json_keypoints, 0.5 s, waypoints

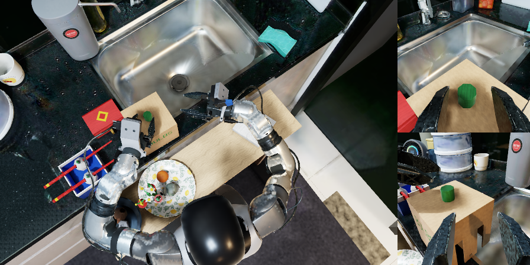R 374 -44 168, 47 88 2, 88 -47 -2, 44. L 361 84 181, 82 -50 -28, -52 -85 -1, 43. Camera 4 45 1070, 29 -10 -95, -33 -95 0
{"right": {"points": [316.8, -149.6, 165.8, 345.5, -28.9, 169.0, 401.6, -58.9, 167.6]}, "left": {"points": [262.1, 143.4, 214.8, 344.1, 56.7, 180.6, 377.0, 110.9, 180.9]}}

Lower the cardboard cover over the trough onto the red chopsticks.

{"right": {"points": [333.0, -173.6, 156.9, 348.0, -50.6, 164.9, 407.3, -74.3, 164.0]}, "left": {"points": [262.8, 143.8, 214.7, 344.2, 56.4, 180.4, 377.6, 111.1, 180.2]}}
